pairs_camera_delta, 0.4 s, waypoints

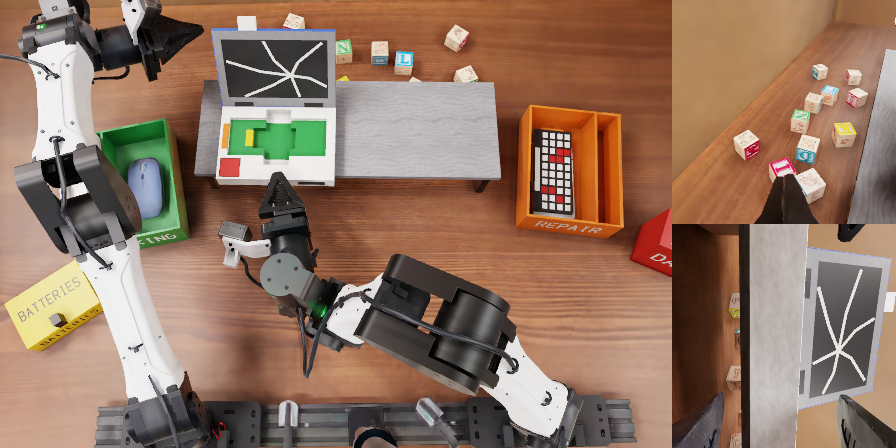R -84 -54 856, -18 -90 40, -4 -40 -92, 56. L -219 -299 871, 90 -31 30, 40 86 -30, 0. Camera 902, -2 -31 -95

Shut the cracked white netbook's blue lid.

R: position x=-5 y=-13 z=+8 rotation rx=-0.5 ry=-0.5 rz=+0.2 grip=+1 | L: position x=+0 y=+0 z=-1 rotation rx=-0.4 ry=-0.1 rz=-0.1
